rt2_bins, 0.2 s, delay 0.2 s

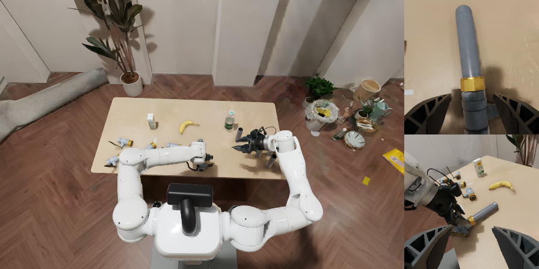R 457 -210 230, 20 84 -50, 87 -39 -30, 53. L 446 -16 54, 34 -6 -94, -4 -100 5, 55. Camera -153 -35 1273, 54 1 -84, 6 -100 2

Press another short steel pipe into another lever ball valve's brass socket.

0 132 116 128 118 112 140 89 134 139 137 128 126 100 75
